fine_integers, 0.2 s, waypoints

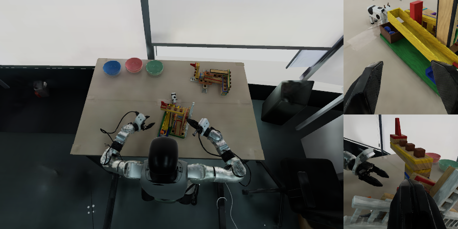R 280 -104 240, 54 84 1, 84 -54 3, 0. L 340 111 103, 61 -72 -33, -76 -65 2, 53. Camera -180 -18 1139, 48 0 -88, 4 -100 2
27961,-10397,23978,-16047,-9034,-16466,0,34017,11109,10275,20275,-9157,14239,5308

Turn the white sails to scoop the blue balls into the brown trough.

31119,-11611,24560,-16318,-8700,-16341,0,34025,11108,10286,20275,-9157,14239,5370
